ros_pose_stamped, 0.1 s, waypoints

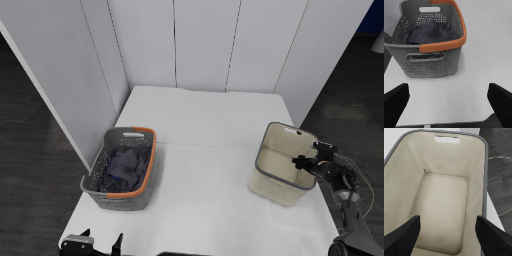R 437 -427 272, 69 -11 -72, -23 -97 -6, 71. L 107 294 259, 86 -3 -51, -4 -100 -1, 100. Camera -66 24 938, 70 3 -71, 8 -100 3
right_pose: {position: {x: 0.4371, y: -0.4274, z: 0.2717}, orientation: {x: 0.919, y: -0.117, z: 0.375, w: 0.013}}
right_gripper: {position: 0.0712}
left_pose: {position: {x: 0.1070, y: 0.2941, z: 0.2589}, orientation: {x: 0.867, y: -0.021, z: 0.497, w: 0.006}}
left_gripper: {position: 0.0998}

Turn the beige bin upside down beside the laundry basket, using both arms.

right_pose: {position: {x: 0.4800, y: -0.4716, z: 0.2602}, orientation: {x: 0.923, y: -0.137, z: 0.359, w: 0.017}}
right_gripper: {position: 0.0640}
